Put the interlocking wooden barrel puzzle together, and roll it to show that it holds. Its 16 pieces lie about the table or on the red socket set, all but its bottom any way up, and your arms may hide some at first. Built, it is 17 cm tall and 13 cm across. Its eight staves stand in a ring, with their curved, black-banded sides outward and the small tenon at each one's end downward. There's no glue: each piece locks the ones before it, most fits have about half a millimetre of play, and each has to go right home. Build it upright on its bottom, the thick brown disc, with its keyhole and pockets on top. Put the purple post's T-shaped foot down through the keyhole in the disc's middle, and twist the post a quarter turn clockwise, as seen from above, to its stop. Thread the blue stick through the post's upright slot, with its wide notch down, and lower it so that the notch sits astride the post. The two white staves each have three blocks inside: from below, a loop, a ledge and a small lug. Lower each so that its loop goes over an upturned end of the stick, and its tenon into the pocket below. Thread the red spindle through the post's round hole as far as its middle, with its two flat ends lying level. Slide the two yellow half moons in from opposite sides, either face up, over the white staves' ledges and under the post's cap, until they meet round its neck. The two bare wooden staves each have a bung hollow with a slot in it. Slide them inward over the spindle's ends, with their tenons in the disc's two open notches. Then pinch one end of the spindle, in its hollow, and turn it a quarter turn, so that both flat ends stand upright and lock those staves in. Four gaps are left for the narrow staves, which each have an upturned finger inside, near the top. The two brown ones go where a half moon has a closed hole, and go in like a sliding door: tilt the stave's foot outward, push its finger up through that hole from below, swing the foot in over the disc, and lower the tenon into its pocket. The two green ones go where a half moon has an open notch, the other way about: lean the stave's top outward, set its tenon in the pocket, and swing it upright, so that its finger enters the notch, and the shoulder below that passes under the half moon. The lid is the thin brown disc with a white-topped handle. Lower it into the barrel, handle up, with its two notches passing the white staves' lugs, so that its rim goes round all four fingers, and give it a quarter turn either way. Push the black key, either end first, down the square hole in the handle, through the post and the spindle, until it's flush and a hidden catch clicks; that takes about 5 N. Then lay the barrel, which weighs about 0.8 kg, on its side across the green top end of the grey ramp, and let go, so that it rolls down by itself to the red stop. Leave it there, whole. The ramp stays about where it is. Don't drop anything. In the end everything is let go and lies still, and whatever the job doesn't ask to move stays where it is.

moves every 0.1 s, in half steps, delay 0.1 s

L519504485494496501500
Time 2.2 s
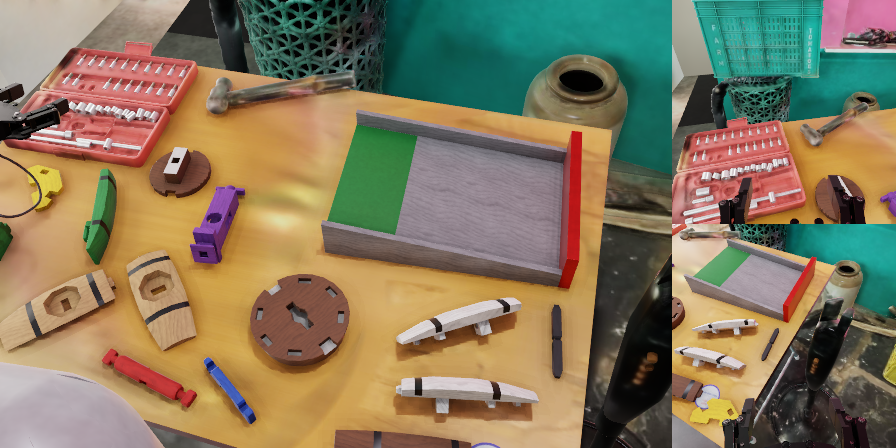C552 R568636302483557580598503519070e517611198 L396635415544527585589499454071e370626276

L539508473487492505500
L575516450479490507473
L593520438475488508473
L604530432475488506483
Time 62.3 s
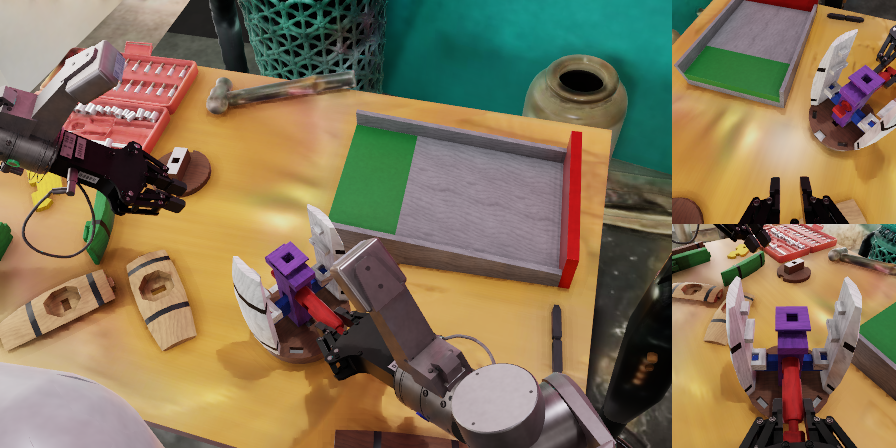C552 R484661345443549566575500566019e551611227 L443647378574567507509500400018e341579315

R492500510
R494500510
R493500508
R493500508
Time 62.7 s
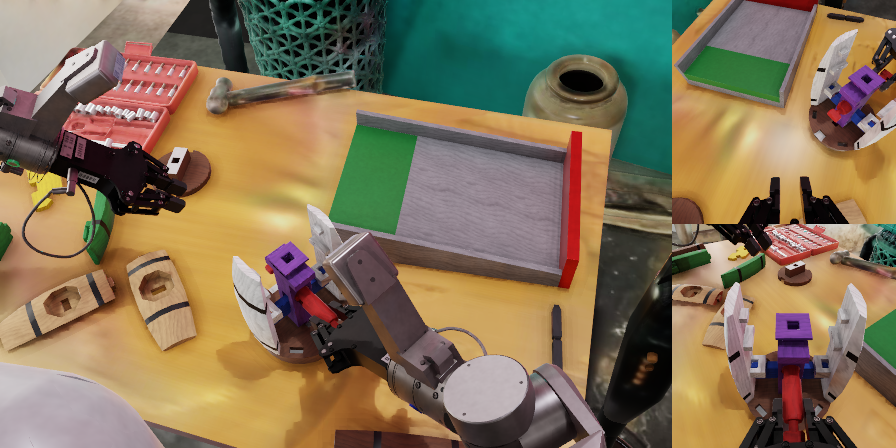C552 R483661346443549566575500566019e550612229 L443647378574567507509500400018e341579315

R493500508
R495500507
R495500507
R497500505
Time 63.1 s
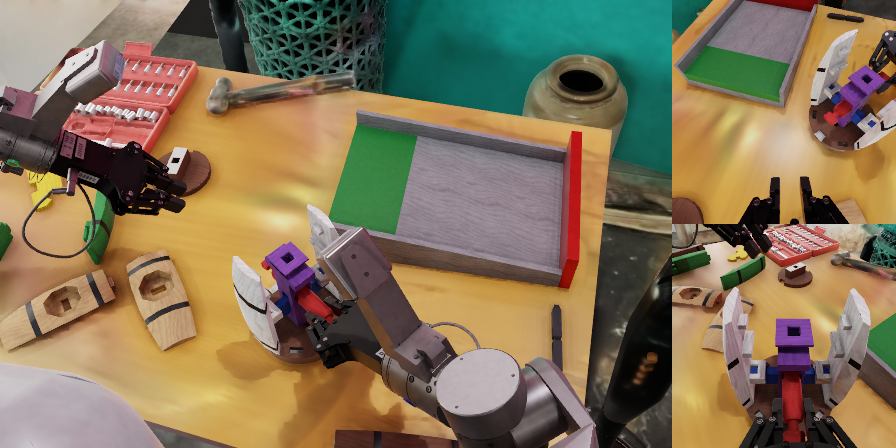C552 R482661348443549566575500566019e549613230 L443647378574567507509500400018e341579315

R495500505
R495500507
R495500507
R495500507
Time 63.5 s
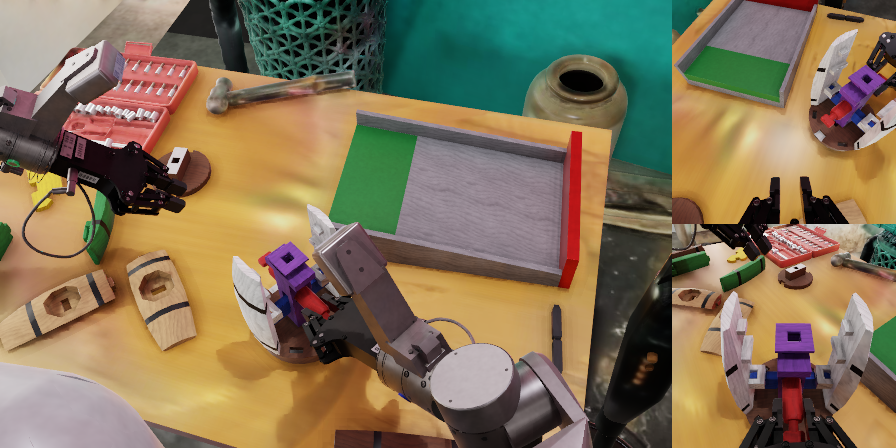C552 R481661349443549566575500566019e548614231 L443647378574567507509500400018e341579315

R493500508
R495500505
hold
hold
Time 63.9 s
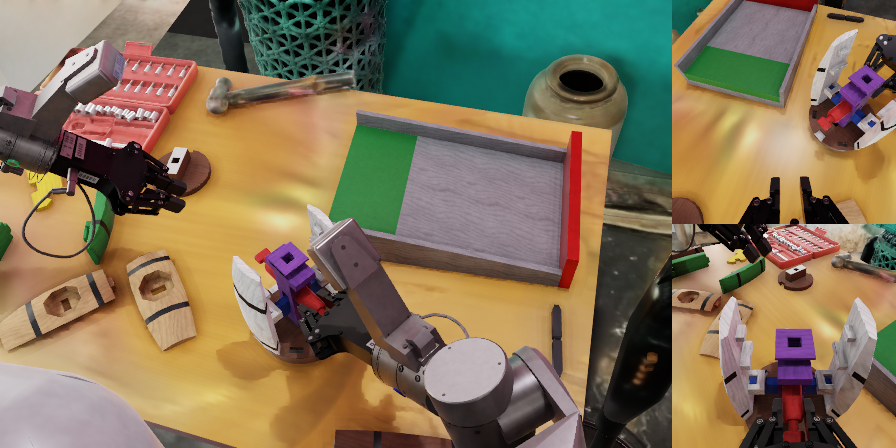C552 R480661350443549566575500566019e548615232 L443647378574567507509500400018e341579315

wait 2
R500500500500500500514
R500500500500500500509
R500500500500500500506
hold
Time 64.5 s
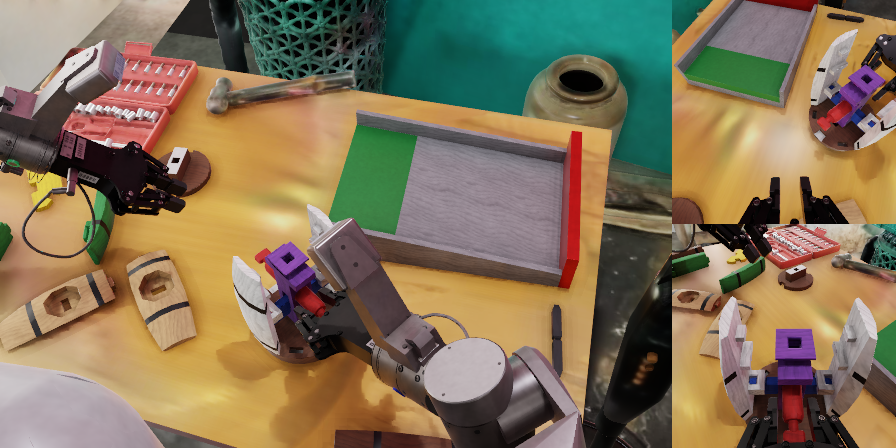C552 R480661350443549566575500566027e548614232 L443647378574567507509500400018e341579315

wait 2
R507494494
R513488487
R523480474
R527478465
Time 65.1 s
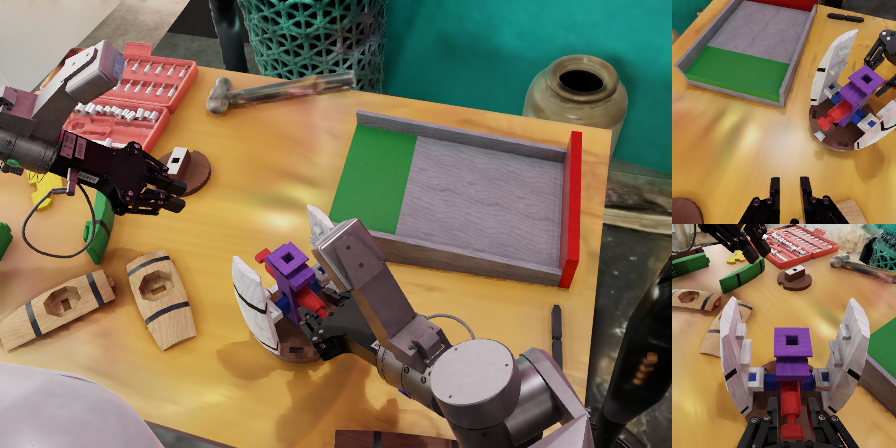C552 R482659349443549566575499566027e549613231 L443647378574567507509500400018e341579315

R534472458
R539468452
R553484445495488487500
R567502440488476476500
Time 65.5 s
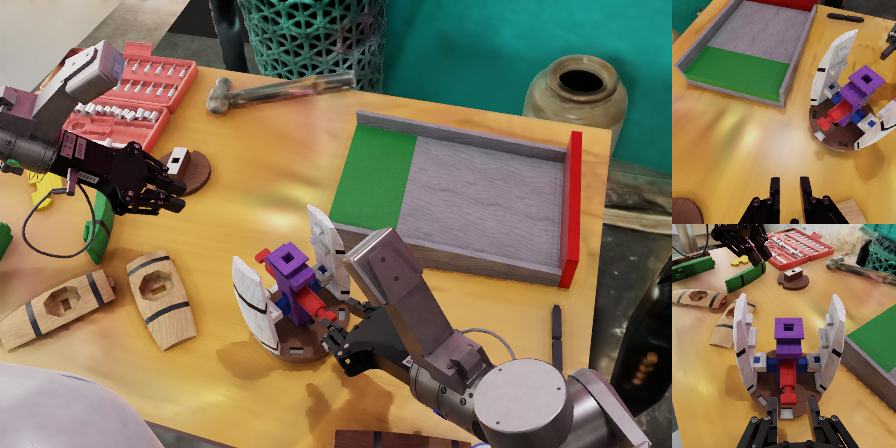C552 R489654340442550565574499567027e556603224 L443647378574567507509500400018e341579315

R586516436483464463533
R600528433481456453533
R608530433480452449522e552410529
R609530437480454449506e536426531
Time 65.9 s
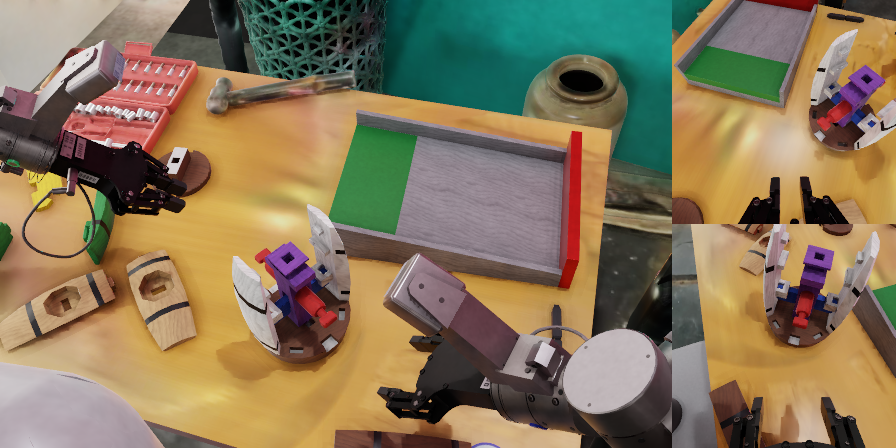C552 R506658325444572540551492586057e569585227 L443647378574567507509500400018e341579315

R608526441481456451500
R605526438481454451500
R595524446484458456500
R580520454485464462500
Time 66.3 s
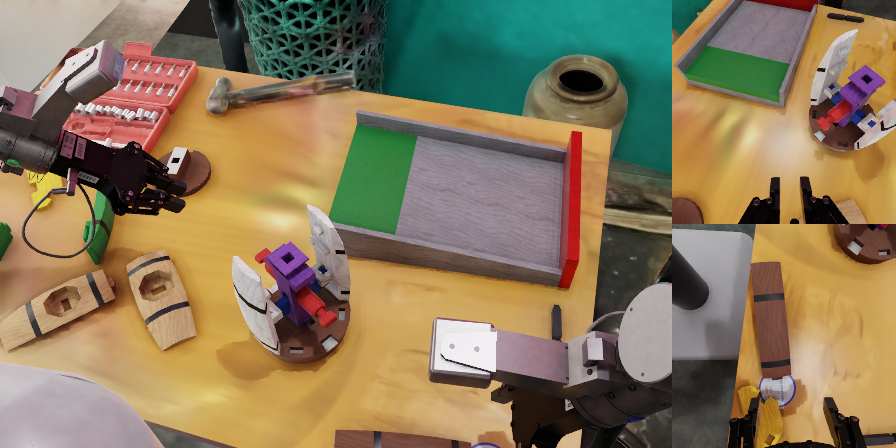C552 R528665312465593512515493599060e575574232 L443647378574567507509500400018e341579315

R558514467488474472500
R538508477492482481500
R516504490496490491500
R503500497
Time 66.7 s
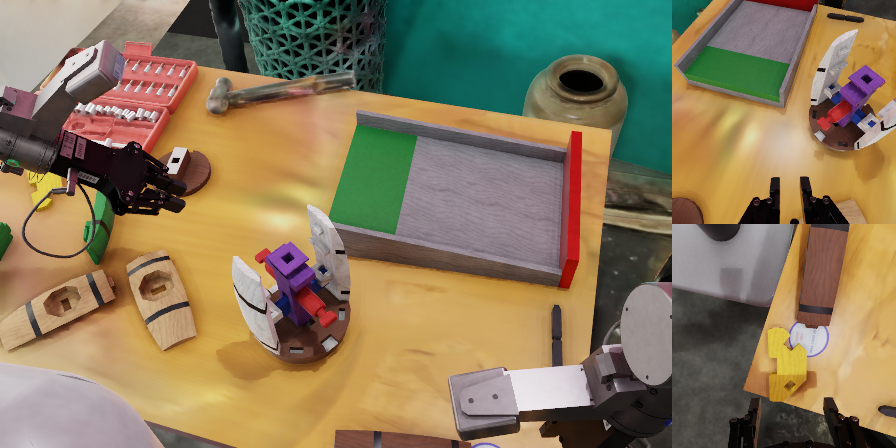C552 R539668305483599500497500600060e575573234 L443647378574567507509500400018e341579315

hold
hold
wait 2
R494526499
R489552498
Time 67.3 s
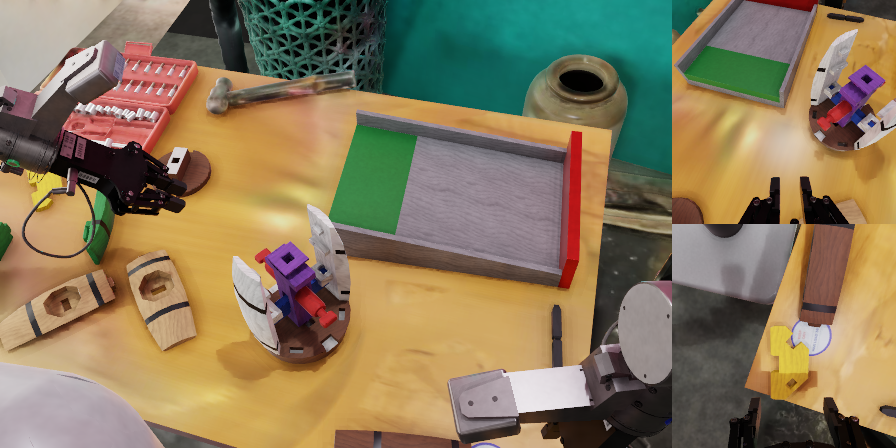C552 R540669305484599499496500600060e575575234 L443647378574567507509500400018e341579315

R485544497
R490526500
R497518503e499502504
R496518501e501500506
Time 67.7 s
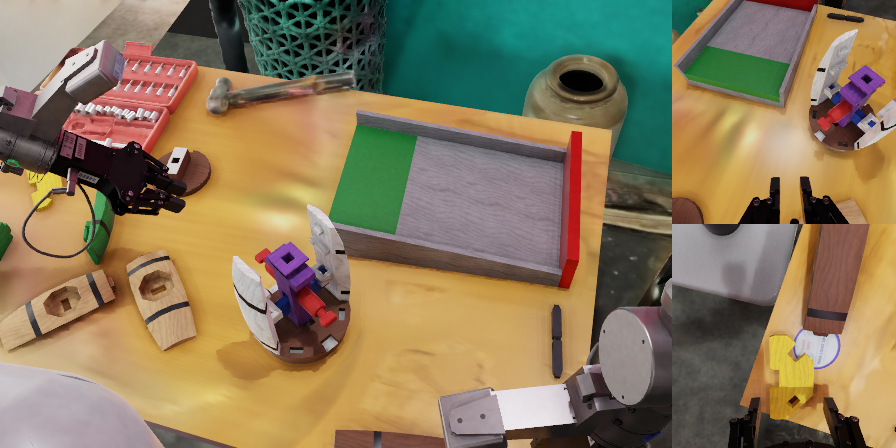C552 R538676305483599499496500600060e573581234 L443647378574567507509500400018e341579315

R498516500
R498516500
R496514501
R496510501
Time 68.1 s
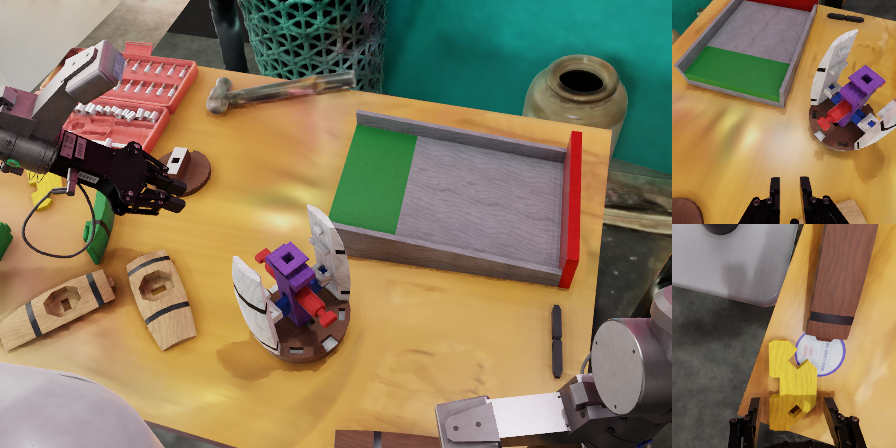C552 R537680304483599499496501600060e573582235 L443647378574567507509500400018e341579315

R498506500502500502460
R500502500502500502460
R501502496498500500460
R500500498498500500460
